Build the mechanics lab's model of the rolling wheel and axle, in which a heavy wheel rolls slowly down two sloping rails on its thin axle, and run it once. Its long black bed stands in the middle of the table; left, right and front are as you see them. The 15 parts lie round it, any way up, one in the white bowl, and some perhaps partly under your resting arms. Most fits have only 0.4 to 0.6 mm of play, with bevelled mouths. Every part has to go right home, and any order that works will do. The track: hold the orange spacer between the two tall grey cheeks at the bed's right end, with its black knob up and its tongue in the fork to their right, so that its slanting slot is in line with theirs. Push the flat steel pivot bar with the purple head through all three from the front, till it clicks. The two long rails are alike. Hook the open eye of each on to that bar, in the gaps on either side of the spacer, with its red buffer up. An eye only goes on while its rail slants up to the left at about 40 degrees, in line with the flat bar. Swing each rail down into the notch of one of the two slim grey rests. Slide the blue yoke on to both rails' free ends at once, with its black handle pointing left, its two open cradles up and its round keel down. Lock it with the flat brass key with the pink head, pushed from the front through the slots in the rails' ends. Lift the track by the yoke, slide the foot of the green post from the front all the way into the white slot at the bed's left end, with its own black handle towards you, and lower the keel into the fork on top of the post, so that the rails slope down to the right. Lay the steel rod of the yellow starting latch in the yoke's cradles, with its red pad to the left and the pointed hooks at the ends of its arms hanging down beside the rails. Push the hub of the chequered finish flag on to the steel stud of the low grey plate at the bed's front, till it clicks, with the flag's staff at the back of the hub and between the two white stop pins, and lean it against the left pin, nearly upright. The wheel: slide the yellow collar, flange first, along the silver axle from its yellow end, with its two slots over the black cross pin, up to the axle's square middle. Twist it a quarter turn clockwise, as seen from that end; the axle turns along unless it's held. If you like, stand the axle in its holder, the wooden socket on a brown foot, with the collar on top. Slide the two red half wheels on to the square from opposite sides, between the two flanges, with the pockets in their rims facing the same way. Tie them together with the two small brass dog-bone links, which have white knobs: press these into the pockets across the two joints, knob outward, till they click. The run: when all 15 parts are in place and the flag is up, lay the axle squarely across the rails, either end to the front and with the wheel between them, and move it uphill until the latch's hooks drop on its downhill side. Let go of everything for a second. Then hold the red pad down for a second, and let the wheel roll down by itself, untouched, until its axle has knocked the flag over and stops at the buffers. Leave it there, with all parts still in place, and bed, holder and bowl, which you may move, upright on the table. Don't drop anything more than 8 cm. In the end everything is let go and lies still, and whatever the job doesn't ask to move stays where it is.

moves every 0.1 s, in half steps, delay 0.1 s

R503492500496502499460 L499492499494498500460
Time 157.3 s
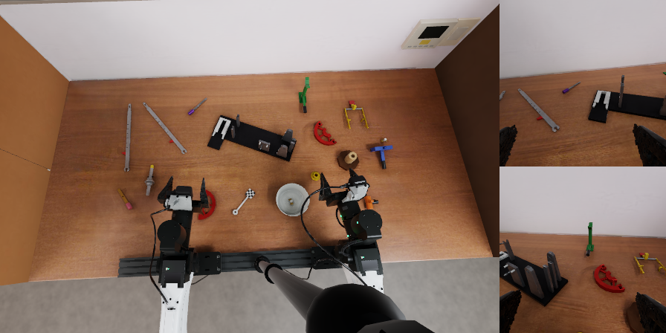C572 R567691308482512598598505517087 L454689302504510599600506496088

R506484500490502496460 L496484499489498500460
R514456500477506492460 L489454497475496501460
R520416499470506488464 L486416498469494501464
R529382511461508485476 L480384506460492501475
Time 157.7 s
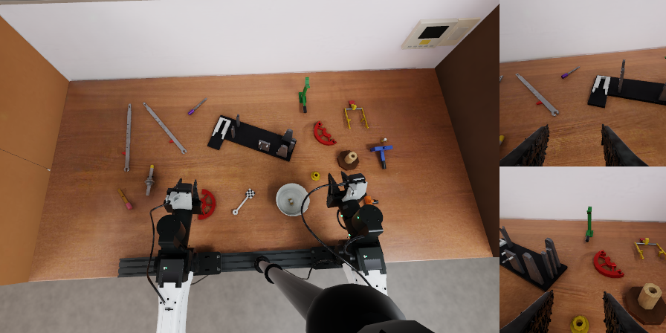C572 R569691307485530594599505515019 L454689301503530595600505495021

R534372519454510481493 L473376513452490501492
R538376533450506483500 L468378528448488500500
R541380544449506484500 L467382540448490500500
R545396554447504486500 L466398550448490497500
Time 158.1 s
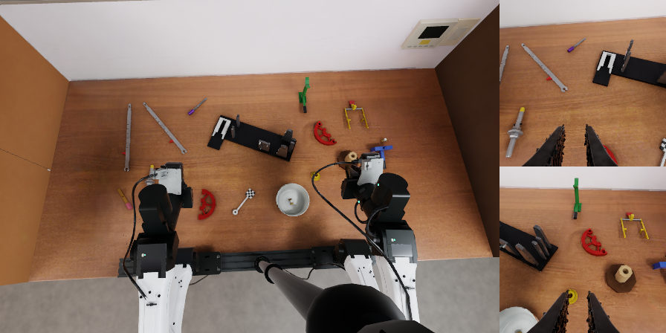C572 R575675309493565576600502507012 L450673302498564576600503499013

R547406561447500489500 L463410556448492497500
R547428558454500490500 L467430555456494497500
R543442557463498492500 L469444553465494497500
R532460542476496494500 L477458539477496498500
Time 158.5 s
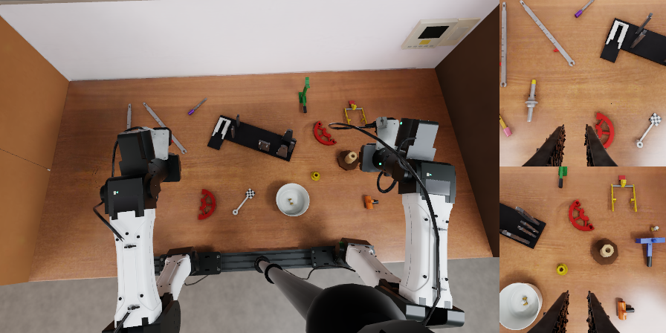C572 R581666317496589546600502505012 L445665309497588547600501503013

R526464533489496495500 L481466532489498497500
R516474518 L488476519
R512478514 L493480513
R509482508506498497500 L497482509
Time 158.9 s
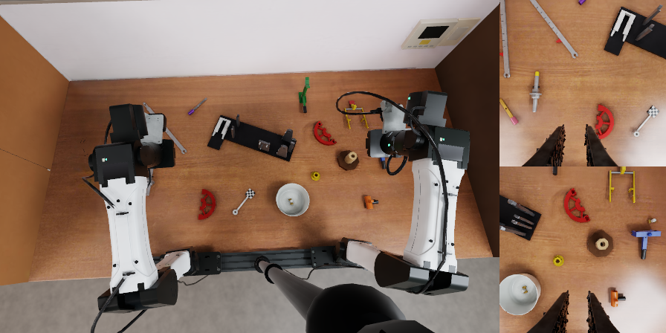C572 R584664320496592539600502506012 L443663312497591541600501505013

R506484508506498497500 L497484509
R506484508 L497484509
R506486508 L497484509
R504488507 L497488506
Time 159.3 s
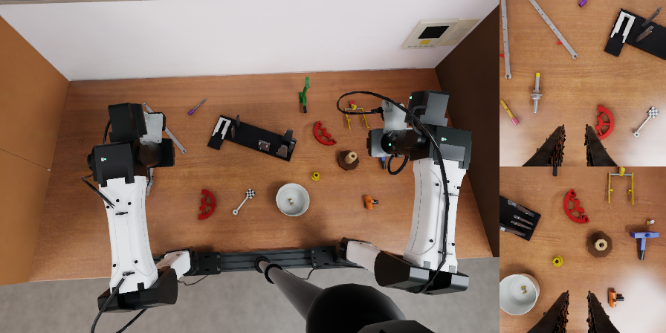C572 R584663320496591541600501506012 L443661313497591542600501505013

R504494504 L500494503
R503496503
hold
hold
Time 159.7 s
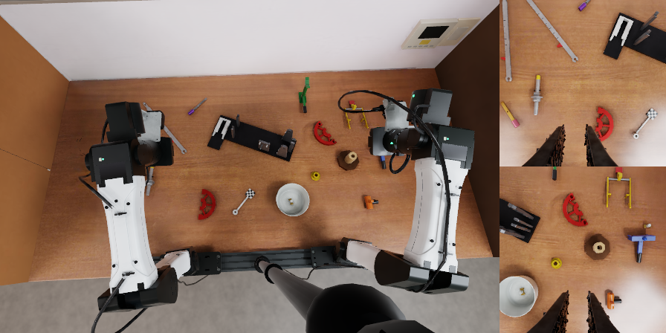C572 R585662321497591542600501507012 L443661313498590543600500504013

hold
R510512501496510504500 L499506516500502500500
R520526502490518507500 L499512530501506499500
R550560500479538516500 L498530567504516496500
R571590498471558525500 L497542596508524491500
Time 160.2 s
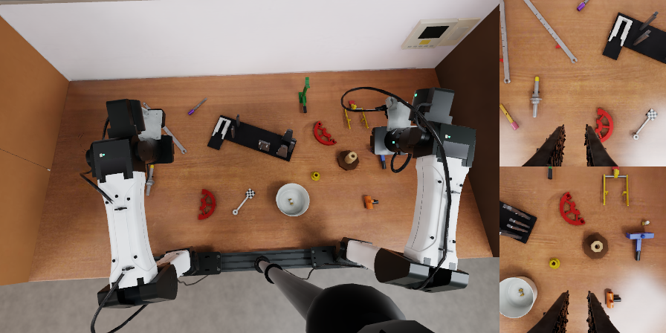C572 R589664322498592539600502499012 L442662318500590544600500502013

R589622482460576534525 L497564619510532490500
R590638472457586539525 L498578627511538488500
R585640454457594542512 L498590625512544487526
R578638444459598544500 L497598619515546487526
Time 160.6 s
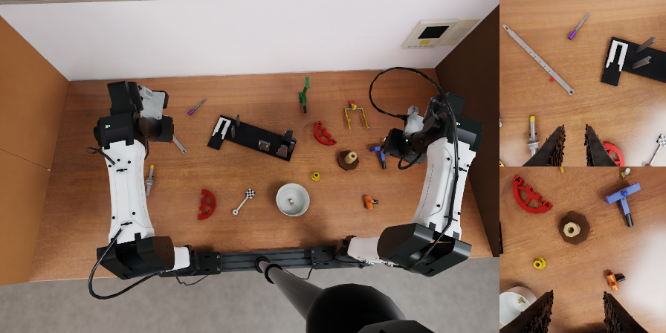C572 R607684317496598518589512456036 L439674340511587549599495486025

R566634428459602546500 L497604610518548487514
R557634419459604546500 L496610603521548487500
R540624411460602545500 L495622592524550487500
R526616409460600545500 L494630585525550488500
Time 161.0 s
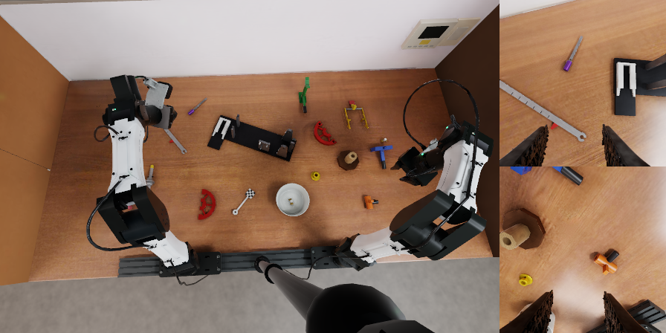C572 R622707302477597500544510411036 L434695363528578556592494462039

R504602421466584539500 L496634565527548489500
R490594435473572532500 L497634555529548489500
R472578463482546522500 L504620540528542491500
R460568481491526516500 L513612527522536491500
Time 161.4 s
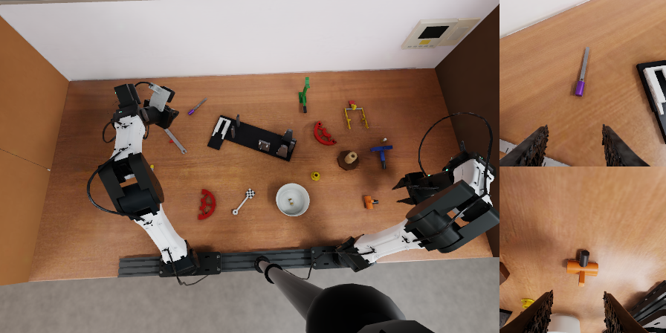C572 R624720292465594497513501401036 L431715373541569559584498445039

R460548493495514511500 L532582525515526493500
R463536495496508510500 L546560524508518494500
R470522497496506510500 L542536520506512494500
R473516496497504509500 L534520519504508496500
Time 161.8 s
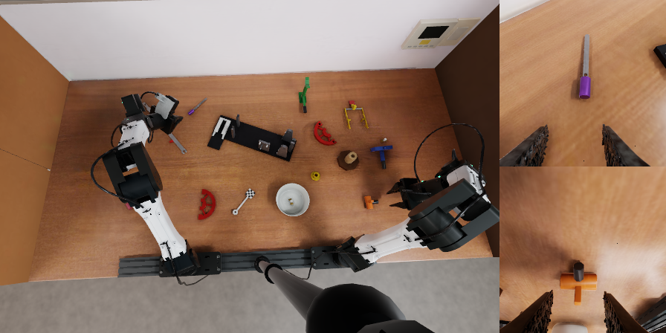C572 R622725292464593497508501400036 L432727376547565559579499439039

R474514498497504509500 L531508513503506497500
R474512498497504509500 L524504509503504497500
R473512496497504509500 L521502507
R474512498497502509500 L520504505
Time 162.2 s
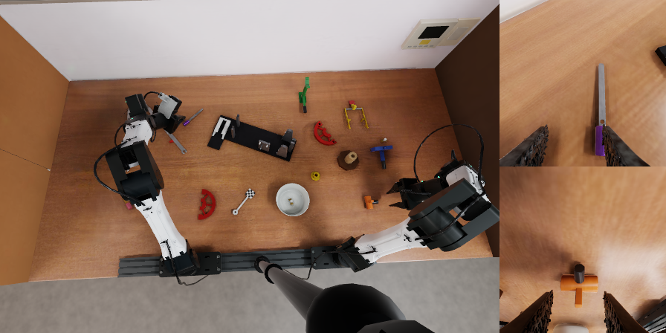C572 R621725292463593497508500400036 L433727378548564560578500438039

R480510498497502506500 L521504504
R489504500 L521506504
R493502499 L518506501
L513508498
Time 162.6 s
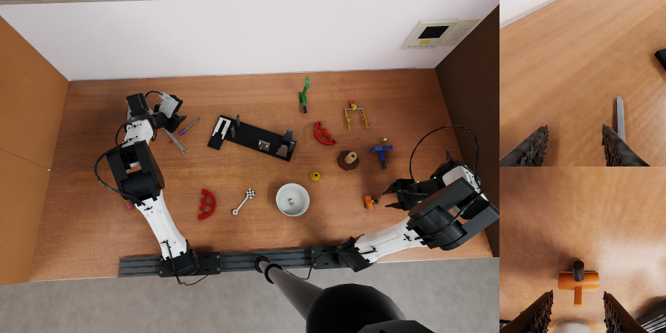C572 R619726292461592497507500400036 L435727378549564560577501437039

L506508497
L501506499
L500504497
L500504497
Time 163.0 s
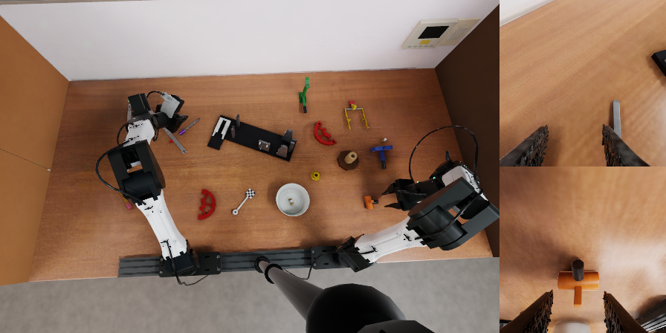C572 R619726291461592497507499400036 L436728378549563560577500437039

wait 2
L493496493
L487488488
L472472468
L463454449499504501500
L450450428502506504500
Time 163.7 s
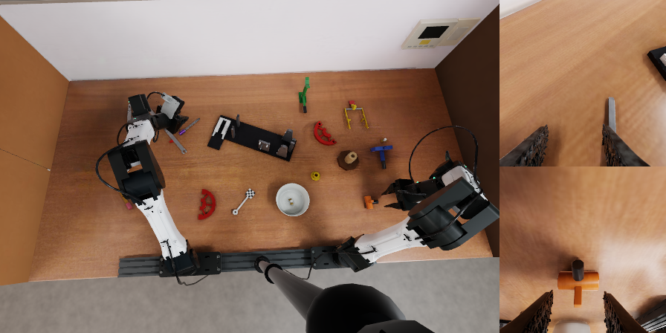C572 R619726291460592497507499400036 L436730374552565555577493436039

L441436425510508507500
L450436436514510508500
L463450437516514507500
L474464437513514507500
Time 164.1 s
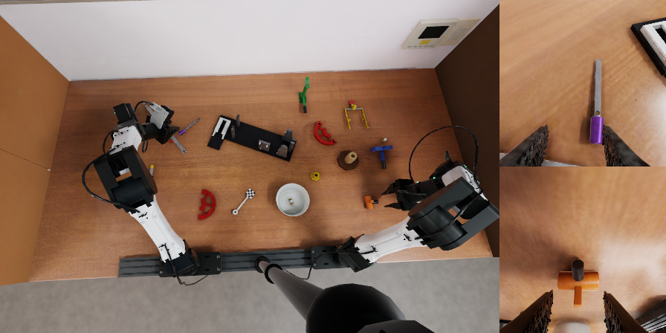C572 R619726291460592497507499400036 L428726363553566554575493434039

L479468441511514505500
L489474459513512507500
L499478477516510507500
L507482484514508505500
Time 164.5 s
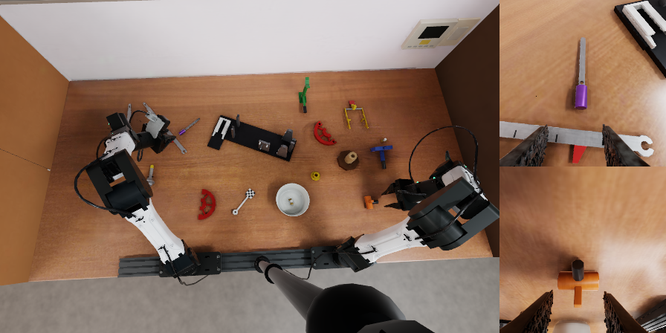C572 R619726291460592497507499400036 L427728356556565551572494431039

L504476490510506504500
L501474499510504504500
L503474506510502504500
L504480507507502504500
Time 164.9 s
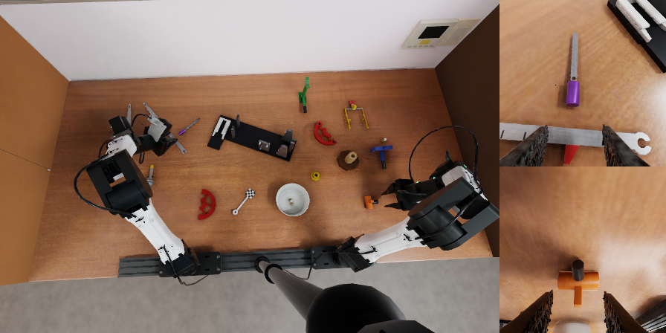C572 R619726291460592497507499400036 L427729355556564552571496429039

L507486504
L506486503
L509488503
L509492503
